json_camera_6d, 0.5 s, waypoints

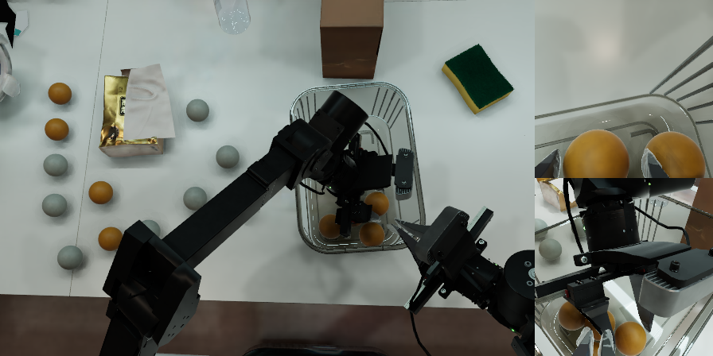R 186 70 703, -66 -49 57, 66 -74 12, 6. L 172 39 811, 65 41 64, -18 90 -40, 46. Camera 845, -8 -26 -96
{"right": {"position": [0.186, 0.070, 0.703], "rotation": [-0.366, -0.452, -0.814, 0.658, -0.744, 0.118], "gripper": 0.006}, "left": {"position": [0.172, 0.039, 0.811], "rotation": [0.742, -0.139, -0.656, -0.182, 0.900, -0.396], "gripper": 0.046}}

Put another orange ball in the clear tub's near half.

{"right": {"position": [0.193, 0.080, 0.720], "rotation": [-0.391, -0.508, -0.768, 0.670, -0.729, 0.141], "gripper": 0.006}, "left": {"position": [0.163, 0.032, 0.790], "rotation": [0.758, -0.163, -0.631, -0.148, 0.900, -0.411], "gripper": 0.046}}
